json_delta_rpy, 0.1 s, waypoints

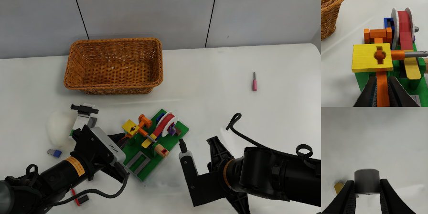R 151 -127 108, 25 5 -97, 93 26 26, 21. L 256 86 120, 62 -63 -46, -71 -70 -1, 10. Camera -1 15 684, 52 -4 -85, -9 -100 0

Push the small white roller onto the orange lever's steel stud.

{"right": {"position": {"x": -8.8, "y": 40.0, "z": -8.0}, "rotation": {"roll": 11.3, "pitch": 5.1, "yaw": -6.0}, "grip": 0.00}, "left": {"position": {"x": 0.8, "y": -0.7, "z": 0.6}, "rotation": {"roll": 0.1, "pitch": -0.1, "yaw": 0.2}, "grip": 0.00}}
